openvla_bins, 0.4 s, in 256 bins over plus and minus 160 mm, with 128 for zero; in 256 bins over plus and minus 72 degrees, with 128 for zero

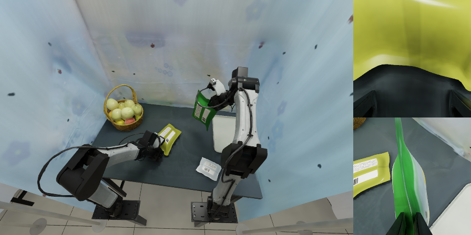R 169 -65 703, -41 15 90, 80 -41 44, 11. L -120 211 854, 25 28 93, 84 41 -35, 69. Camera 799, 0 -65 -76

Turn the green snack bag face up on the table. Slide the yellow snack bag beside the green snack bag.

128 128 128 128 128 128 0 143 106 148 129 137 139 181
